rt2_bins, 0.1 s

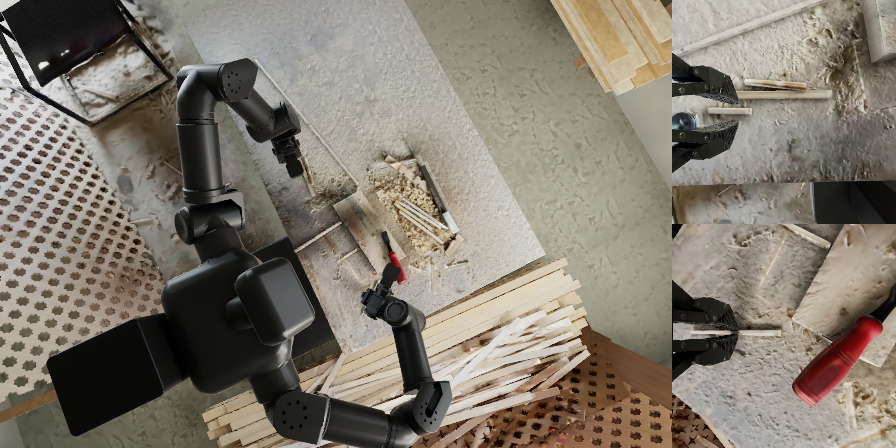R 294 -137 16, 0 0 -100, 60 -80 0, 6. L 244 444 55, 0 0 -100, -100 6 0, 24. Camera 211 -18 1404, 6 13 -99, 91 -42 0

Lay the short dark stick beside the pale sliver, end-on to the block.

0 128 128 132 128 128 128 255 128 132 128 128 128 128 188
